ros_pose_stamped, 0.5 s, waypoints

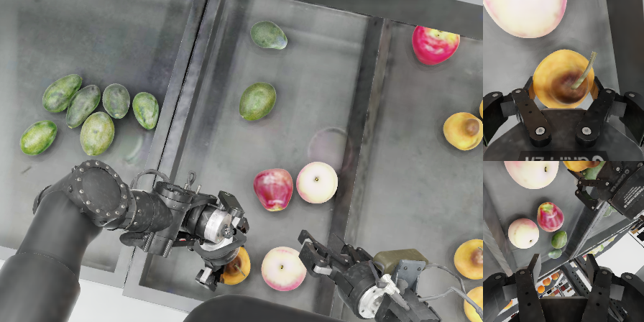R 316 -48 200, 51 61 -60, -26 78 57, 61. L 254 93 36, -7 -16 -98, -98 19 4, 72. Camera 93 17 1297, 27 9 -96, 30 -95 0
right_pose: {position: {x: 0.3164, y: -0.0478, z: 0.1997}, orientation: {x: -0.037, y: 0.895, z: 0.329, w: 0.300}}
right_gripper: {position: 0.0611}
left_pose: {position: {x: 0.2536, y: 0.0928, z: 0.0364}, orientation: {x: 0.636, y: -0.767, z: 0.039, w: 0.080}}
left_gripper: {position: 0.0718}

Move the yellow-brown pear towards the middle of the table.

right_pose: {position: {x: 0.3088, y: -0.0421, z: 0.1959}, orientation: {x: -0.065, y: 0.896, z: 0.318, w: 0.304}}
right_gripper: {position: 0.0599}
left_pose: {position: {x: 0.2526, y: 0.0933, z: 0.0351}, orientation: {x: 0.636, y: -0.767, z: 0.038, w: 0.081}}
left_gripper: {position: 0.0874}
